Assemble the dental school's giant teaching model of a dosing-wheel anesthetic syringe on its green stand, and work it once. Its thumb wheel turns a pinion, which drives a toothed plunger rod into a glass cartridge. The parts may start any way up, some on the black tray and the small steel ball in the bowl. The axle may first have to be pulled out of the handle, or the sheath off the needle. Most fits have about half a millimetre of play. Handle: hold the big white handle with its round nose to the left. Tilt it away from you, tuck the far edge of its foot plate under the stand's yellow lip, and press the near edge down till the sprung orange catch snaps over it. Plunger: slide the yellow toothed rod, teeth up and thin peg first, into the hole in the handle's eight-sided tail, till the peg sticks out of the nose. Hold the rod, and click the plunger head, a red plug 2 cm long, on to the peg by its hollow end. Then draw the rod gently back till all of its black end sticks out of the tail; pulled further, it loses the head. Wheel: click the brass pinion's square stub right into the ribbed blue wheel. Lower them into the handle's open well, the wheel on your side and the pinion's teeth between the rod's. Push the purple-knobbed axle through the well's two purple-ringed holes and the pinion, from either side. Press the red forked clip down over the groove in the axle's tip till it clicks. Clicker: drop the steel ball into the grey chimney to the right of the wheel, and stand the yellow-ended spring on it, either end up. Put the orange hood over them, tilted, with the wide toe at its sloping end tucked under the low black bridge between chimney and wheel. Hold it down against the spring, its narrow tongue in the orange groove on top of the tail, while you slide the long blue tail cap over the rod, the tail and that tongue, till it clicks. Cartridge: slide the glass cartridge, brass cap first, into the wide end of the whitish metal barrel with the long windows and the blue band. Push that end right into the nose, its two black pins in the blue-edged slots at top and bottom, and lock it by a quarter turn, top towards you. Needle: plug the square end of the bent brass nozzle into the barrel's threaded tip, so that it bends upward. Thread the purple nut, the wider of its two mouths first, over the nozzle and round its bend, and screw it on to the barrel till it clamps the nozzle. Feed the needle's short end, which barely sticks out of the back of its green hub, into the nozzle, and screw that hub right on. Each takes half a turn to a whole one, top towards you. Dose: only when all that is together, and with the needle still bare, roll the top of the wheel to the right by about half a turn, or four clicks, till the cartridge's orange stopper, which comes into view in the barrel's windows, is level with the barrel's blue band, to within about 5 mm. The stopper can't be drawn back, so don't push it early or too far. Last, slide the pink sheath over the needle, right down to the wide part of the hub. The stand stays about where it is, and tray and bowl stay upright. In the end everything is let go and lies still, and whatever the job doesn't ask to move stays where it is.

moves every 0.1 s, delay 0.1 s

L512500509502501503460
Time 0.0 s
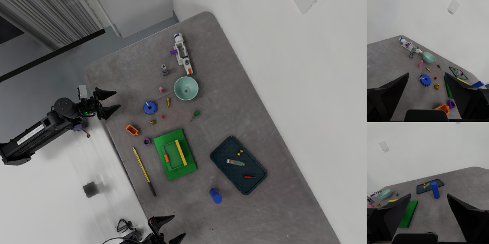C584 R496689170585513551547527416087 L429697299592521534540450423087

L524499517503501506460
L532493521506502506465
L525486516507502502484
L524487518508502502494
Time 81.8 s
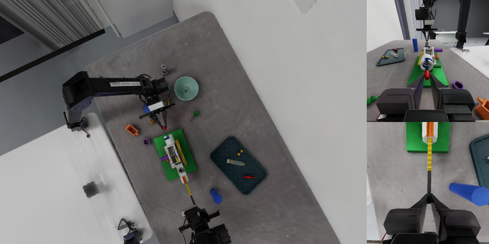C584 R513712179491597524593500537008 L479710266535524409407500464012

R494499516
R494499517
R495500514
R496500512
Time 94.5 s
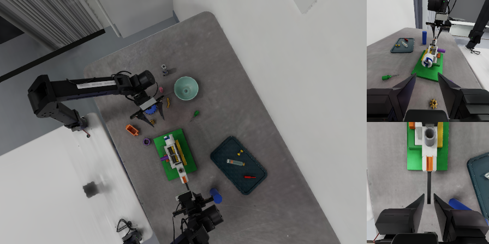C584 R507712193490596527593500536021 L473702271550542424418493443050

R500471495501504499500 L491508512506493508537
R499471495501505500500 L491508512506493508523
R495478499503510499500 L489510512506491509505
R491484503506515499500 L488512514507489510500
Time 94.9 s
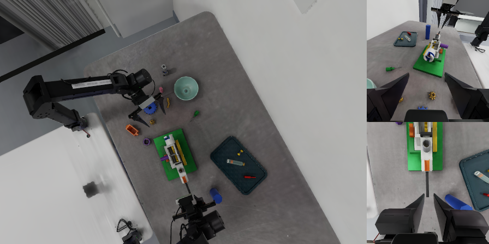C584 R508703192494595529595497532021 L470704275552550431424491436086

R489481508509518498529 L487513518509487511500
R488481511511519498529 L486513519510487512500
R488481513512518499517 L485514519510486512500
R488481513513518500500 L484514520509486512500
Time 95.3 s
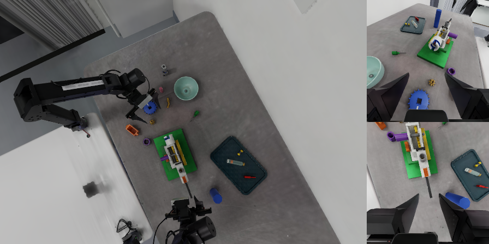C584 R504696194505592538599490511048 L465708281554565446436491424086

R488481513514517501500 L484514520509486512500
R487480514515517501500 L484514520510486512500
R488480514516516502500 L485514520510486511500
R488480514517515503500 L486515520510486510500
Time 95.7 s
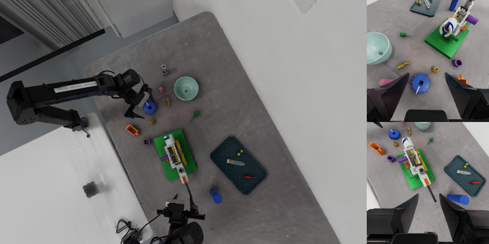C584 R500689198515585551599490489049 L459713289551579465451493413086

R490483513515512504500 L490519515508490508500
R492485511513509504500 L495519510506494505500
R494489508510507503500 L499517507504496503500
R495490507509505502500 L500514505503497502500
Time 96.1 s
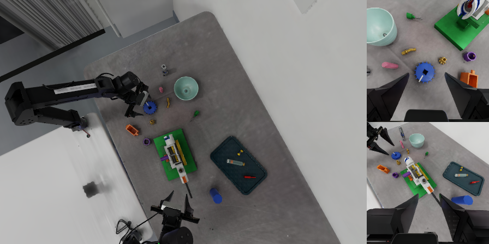C584 R496683202520576561596496474049 L455720294546586479463497407086

R497493505506503501500 L501509503
R497493505506503501500 L501505501
R496493505506504502500 L502502500
R496492506507504502500
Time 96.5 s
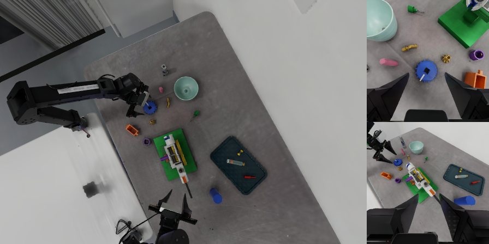C584 R495681203521573565595500469049 L455723295546587482465499406086

R496492506507504502500
R496492506507504501500
R496492505507504501500
R499495503505503500500
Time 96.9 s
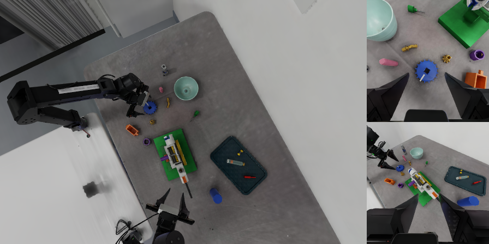C584 R493679205523568569593505464049 L455723295545587482465499407086

R501497502
R501499502
hold
hold
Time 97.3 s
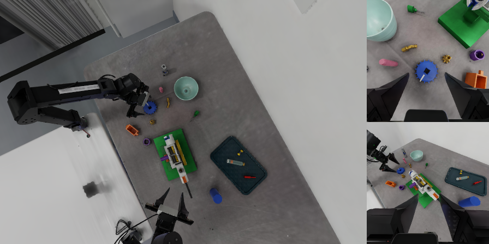C584 R492678205523567571593507463049 L455723295545587482464499407086

R501498500
hold
hold
hold
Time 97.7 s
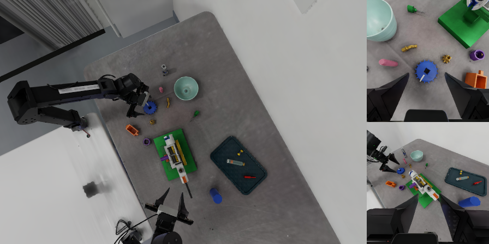C584 R492678205524566571593506463049 L455723295545587481464499407086

hold
hold
hold
hold
L502507500
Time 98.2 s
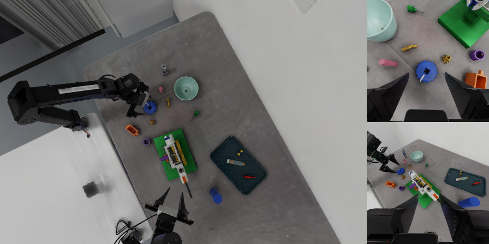C584 R493678205524566571593506463049 L455723295545587481464499407086

L504514499
L503514499
L503512499
L503510499
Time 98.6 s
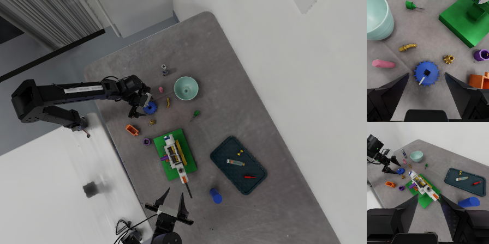C584 R493678205524566571593506463049 L457727295545587481464499407086

L502510499
L501509499
L501509499
L500507499
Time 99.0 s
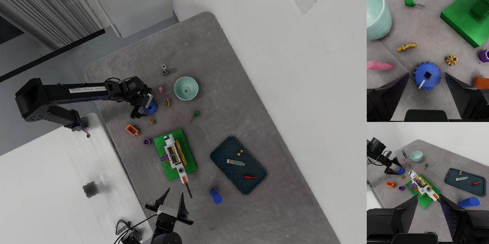C584 R493678205524566571593506463049 L458731295546587482464499407086

L500506499
L500507499
L500505499
L499503499
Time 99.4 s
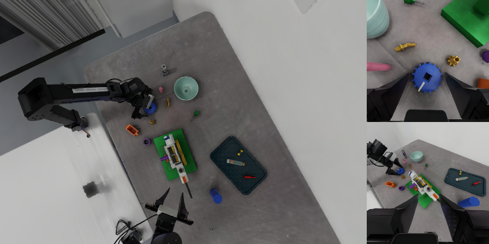C584 R493678205524566571593506463049 L458733295546587482464499407086

L499501499500500500460
L499501500500500500460
L498502500500500501460
L498501500500500501460
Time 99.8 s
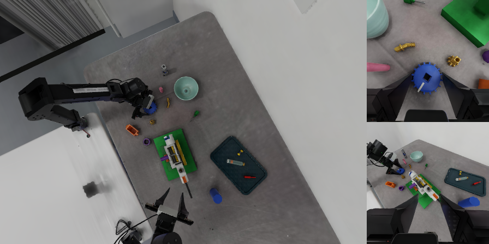C584 R493678205524566571593506463049 L458733295546587482464499407071

L498501500500500501460
L498502500500500501460
L498502500
L498501500
L498501500
L498502500
L498502500
L498501500
L498501500
L498502500
L498502500
L498501500
L498501499
L498502500
L498502500
L498501500
L498501500
L498502500
L498502500
L498502500
L498501500
L498501500
L498502500
L498501500
L498501500
L498502500
L498502500
L499484492500502500490
L501467484500504500490
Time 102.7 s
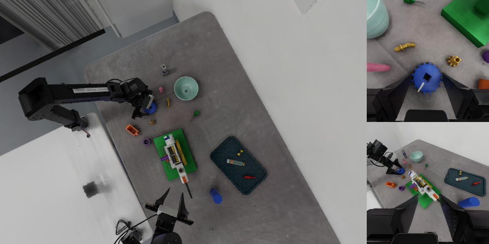C584 R493678205524566571593506463049 L458732294545587482464499407071

L504465474499506499490
L504477472499506499490
L501489473499506501490
L502490480499504500490
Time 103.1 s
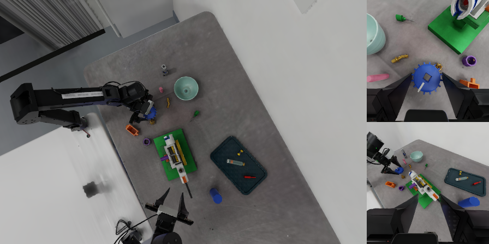C584 R493678205524566571593506463049 L460723285544587478457499410071

L502492489
L502498491500502499490
L503502491500503499490
L503503490500503499490
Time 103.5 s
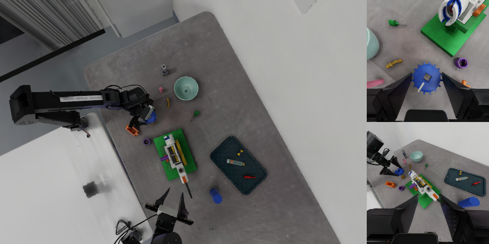C584 R493678205524566571593506463049 L460721280544587476453499412071

L502504492
L501504493499502499490
L502504494
L502503492
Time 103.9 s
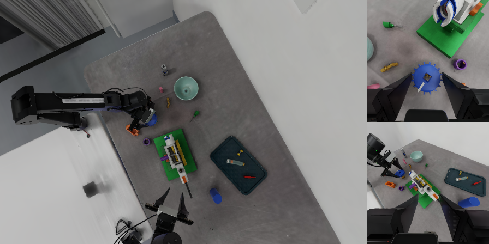C584 R493678205524566571593506463049 L461723278543587475451499413071

L502502492499502499490
L501501496
hold
hold
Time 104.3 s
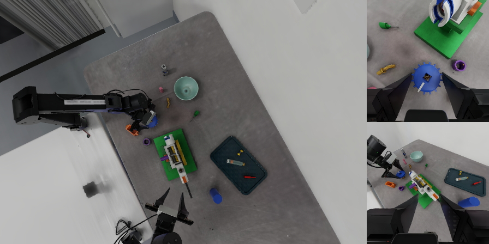C584 R493678205524566571593506463049 L461724276543586474450499413071

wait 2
L500500498500501501490
L501503498
L501505499
L501505500
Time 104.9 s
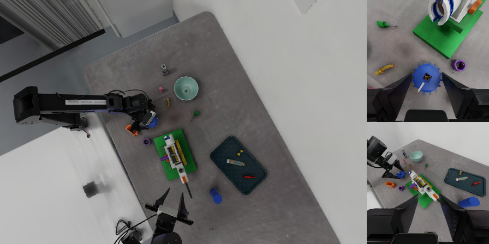C584 R493678205524566571593506463049 L461725275542587474450498414071

L501506500
L500507500
L500507500
L501507500
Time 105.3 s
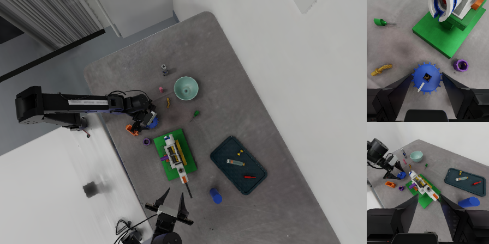C584 R493678205524566571593506463049 L461727275542587474450498414071

L501507500
L500507500
L497507500
L495507501501499502490
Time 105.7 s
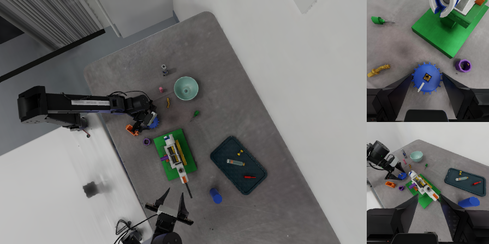C584 R493678205524566571593506463049 L462729275543587474450498414071

L494507501501499503490
L492508502501499504490
L490510502502499505490
L488512502502499506490
L487513502502499507490
L487512502502499507490
L500500500500500500490
hold
L498502500
L498502500
R493503511498496506483 L497487498501501499490
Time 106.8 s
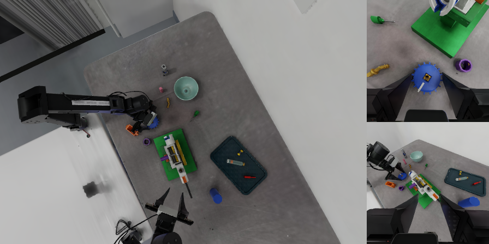C584 R493678205524566571593506463049 L462730275543586474450499414071

R486506521496492511483 L496472496502502497490
R486505519497492510489 L498472496502502497490
R485503518498489510500 L500477494503506492490
R483502521498486512500 L497481492505510488490
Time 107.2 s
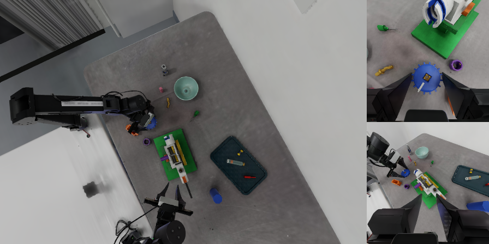C584 R489680211512571570594514470033 L460723274545586474448501415071

R479505526497484514500 L497479488506512485490
R477506527496485515500 L499478486506513483490
R476506528495485516500 L499478485506513483490
R476505528495486516500 L499478485506513483490
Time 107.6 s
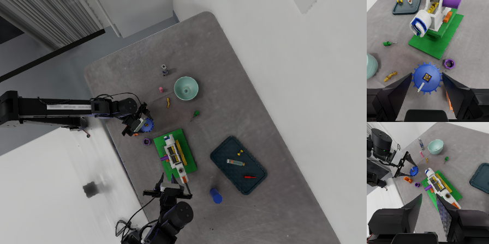C584 R483682221487574567594530485033 L458717270554580473438516423071

R475506527495486517500 L499478484506513482490
R475506527495487517500 L498478484506512482490
R475506527495487518500 L498478484506512482490
R475505528494488518500 L499477484506512482490
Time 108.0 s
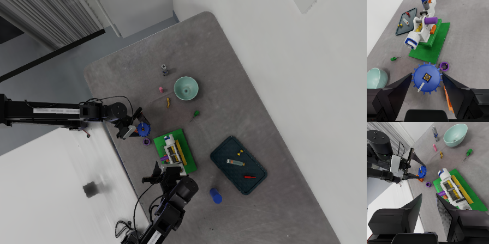C584 R476685233462572558588548497033 L455711264564571470432534435071

R476505525494487517500 L499477484506512482490
R477505521494486515500 L499478485506512483490
R483504511496490511500 L500483490504509488490
R485505507498494508500 L501486493503506490490
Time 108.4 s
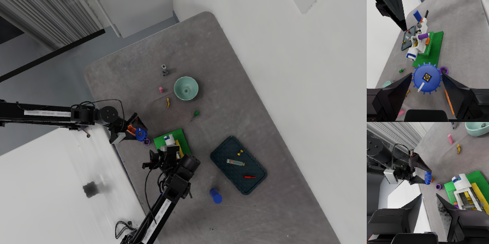C584 R469687243442567546577563505033 L454705259571561465431551449071

R487504507499497506500 L500488494502504491490
R487505509499497505500 L500488494502503492490
R489504508499498504500 L501488495501503493490
R491503507499498504500 L502489497501502494490
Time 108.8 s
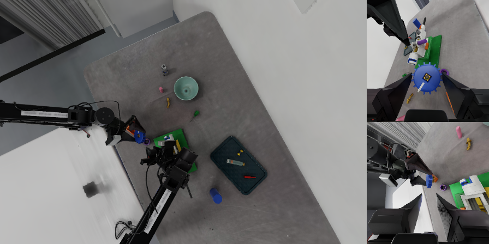C584 R465690245436565542573568507033 L453703257574556463433558454071

R492503506499499504500 L502490497501502494490
R492504505499499504500 L502490496501502494490
R492504505499499504500 L501490497501502494490
R492505505498498504500 L502490497501502494490
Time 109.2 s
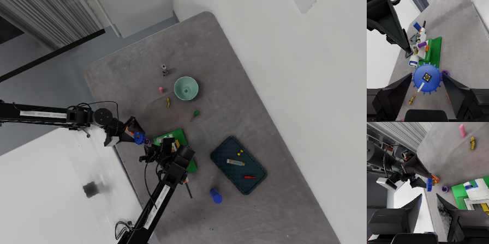C584 R463690247435564541572569507033 L453702256575554462434561456071

R494503503499499503500 L502492498501501495490
R496501501 L502493499500500496490
R497500500 L502493500500500497490
R497499500 L503493501
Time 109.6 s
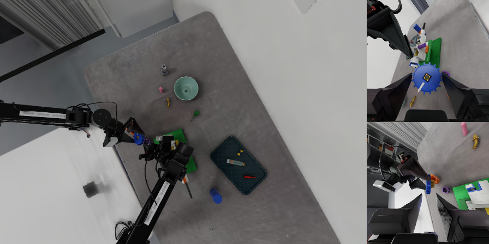C584 R462692248434563540571570507033 L452702255576553461435562457071

R496499500 L503493501
R497499499 L503493500
R497499499 L503492500
R496499499 L503492500
R497499499 L503493500
R497498499 L503492500
R497498499 L503492500
R497499499 L503492500
R497498499 L503492501
R497498499 L503492501
R497499499 L503492500
R497498499 L503492500
R497498499 L503492500
R497498499 L503492500
R497498499 L503492500
R497498499 L503493501
R496498499 L502495500
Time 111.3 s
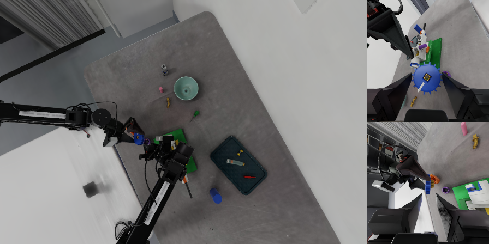C584 R462692248434563540571570507033 L453701255576552461435563457071

R497498499 L501497500
R497499500
R497499500
R498499500
R491505502
R486509504499499503500
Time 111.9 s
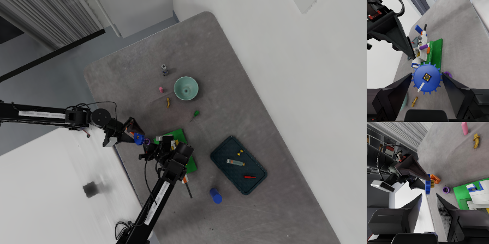C584 R461692248433563540571571507033 L453700255577551461436564457071

R486509505
R489508505
R491508504
R491507504500501502500
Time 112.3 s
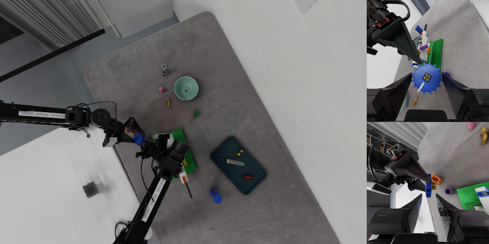C584 R457695250432562539569572507033 L453700255577551461436564457071

R492505503
R493504503
R494503502
R494503502
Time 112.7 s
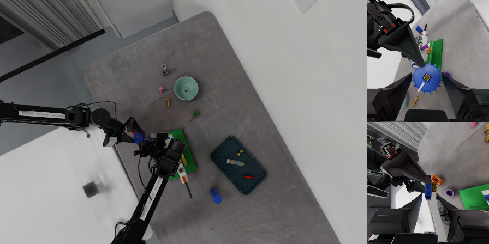C584 R455698251432562540569572506033 L453700255577551461436564457071

R494503502
R495502501
R496501500
R498500500500500502468
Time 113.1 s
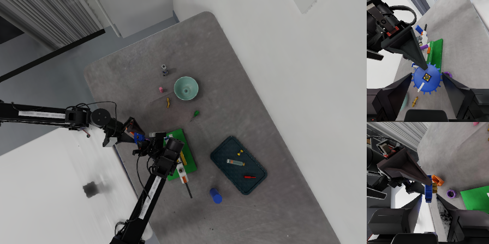C584 R453699252432561540569572506033 L453700255577551461436564457071

R498500500500499502468
R498500499500499501482
R499500499500499501485
R499500499500499501485
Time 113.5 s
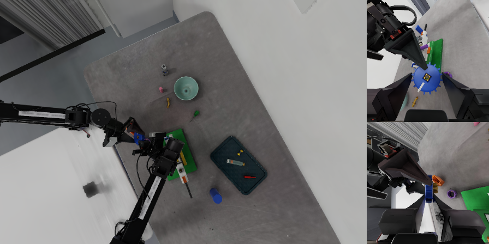C584 R453699252432561540568573506016 L453700255577551462436564457071

R498501499500499501485
R498501499
R499500500
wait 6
L500500500500500500514
L500499500500500499514
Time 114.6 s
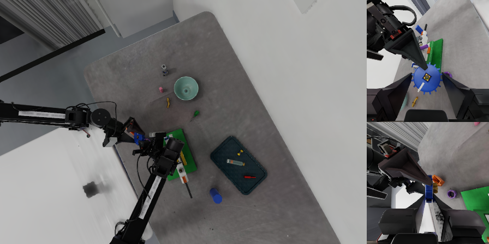C584 R453699252431561540568573507016 L453700255577551462436564457071

L500499500500500499511
L499502500
L499503500
L499503500
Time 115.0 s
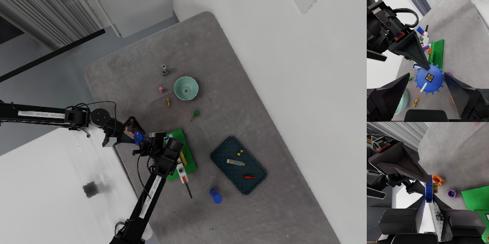C584 R453699251431561539568573507016 L454699255578550462437565457083

L499503500
L499503500
L499503500
L499503500
L499503500
L499503500
L498503500
L498503500
L499502500
L499503500
L499503500
L499502500
L499502500
L499502500
L499502500
L499502500
L499502500
L499502500
L499502500
L499502500
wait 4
R507487492503497494490 L491491501499497502500
R515473484505494487490 L483483501497495504500
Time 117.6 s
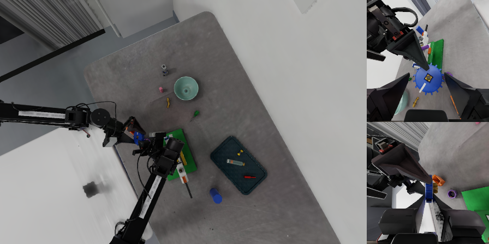C584 R453698251431561539568573507016 L453699255577550462437564457083

R522469477506494483490 L491485498494491507500
R525475474506496482490 L501495494492489510500
R523484477504498485490 L504504494493489511500
R525490477503497486490 L505504494493488510500
